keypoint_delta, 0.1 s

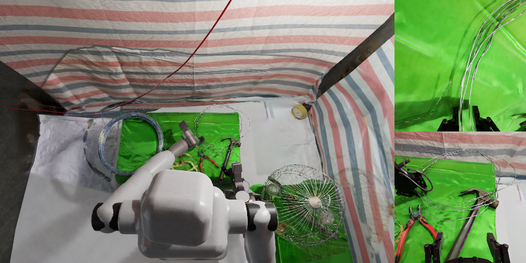R 186 1289 238, -13 58 80, 99 2 14, 70. L 21 1403 402, 27 93 23, 78 -35 52, 21. Camera 1420, 0 95 32, 100 0 0

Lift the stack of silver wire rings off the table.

L499504504485507493509496510
